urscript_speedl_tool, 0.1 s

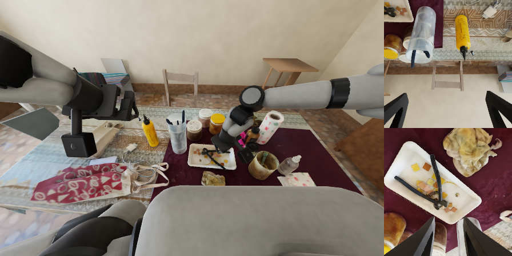R 126 440 295, -5 100 8, -81 0 -59, 32. L -194 206 252, 5 84 55, -100 3 6, 89. Base. Camera 649, 0 72 69, 100 0 0

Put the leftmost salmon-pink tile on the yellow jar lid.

speedl(in_tool([0.000, 0.000, 0.000, 0.00, 0.00, 0.00]), a=5) # right
rq_move(161) # right
speedl(in_tool([0.000, 0.000, 0.000, 0.00, 0.00, 0.00]), a=5) # left
rq_move(2) # left
set_base([0.050, -0.003, 0.03])
